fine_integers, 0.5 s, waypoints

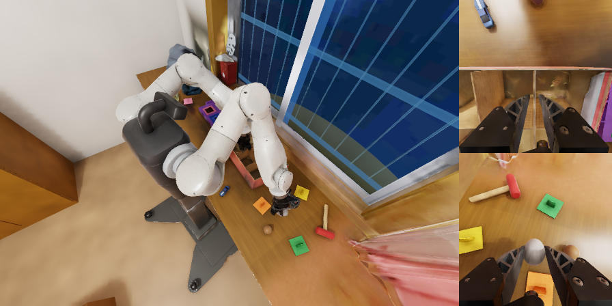R 242 -449 88, 3 -41 -91, -100 -5 0, 35. L 367 -73 108, 0 0 -100, 27 96 0, 18. Camera -110 -435 913, 41 40 -82, 70 -71 0
24190,-44863,8844,20481,-19422,4403,3514,36699,-7303,10827,-4342,-31102,-61,1822

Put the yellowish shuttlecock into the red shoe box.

24169,-44861,8844,20489,-19406,4414,0,36701,-7302,15051,-4357,-31100,-35,1956
